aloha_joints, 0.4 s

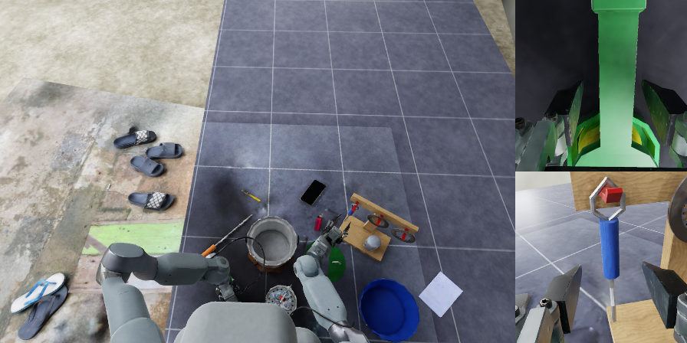R joints -60 74 2 69 27 22 56, 536 -382 186, 76 -63 -17, -64 -77 -1, 51. L joints 8 -55 88 -89 18 5 44, 220 115 21, -20 -12 -97, -51 86 0, 49. Camera 73 -28 1434, 49 3 -87, 4 -100 -1
[0.146, -0.964, 1.535, -1.547, 0.309, 0.093, 0.769, 0.48, -1.044, 1.284, 0.040, 1.206, 0.466, 0.377, 0.979, 0.50]

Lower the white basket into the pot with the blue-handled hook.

[0.129, -0.947, 1.532, -1.577, 0.307, 0.097, 0.783, 0.49, -1.044, 1.284, 0.039, 1.207, 0.467, 0.377, 0.979, 0.49]
